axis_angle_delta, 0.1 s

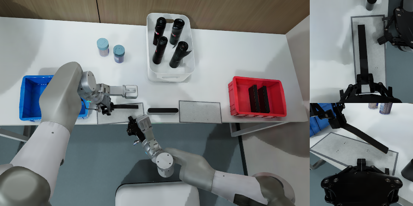R 492 179 13, 75 47 -46, 52 -85 -1, 0. L 533 262 62, 3 -30 -95, -99 -11 1, 15. Camera 298 210 875, 29 -15 -94, -2 -99 15

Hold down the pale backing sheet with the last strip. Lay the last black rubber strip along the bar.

right position: -0.1 -0.1 -0.3; rotation: -0.58 0.81 -0.11 0.5
left position: 0.0 -0.1 3.0; rotation: -0.98 -0.18 0.00 4.6; gripper: 1.1
